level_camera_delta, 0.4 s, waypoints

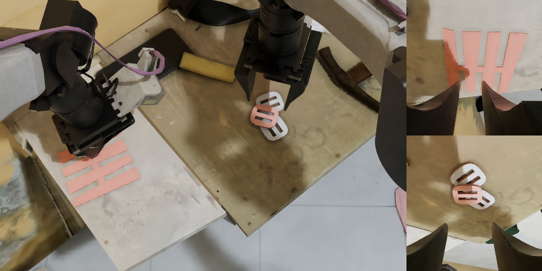R 43 638 353, -1 100 -1, 95 1 -32, 54. L -236 656 290, 13 99 7, 47 0 -88, 27. Camera 708, -8 91 41, 100 9 0

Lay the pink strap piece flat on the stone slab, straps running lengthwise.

R500523499500501498499 L505511499499503498499
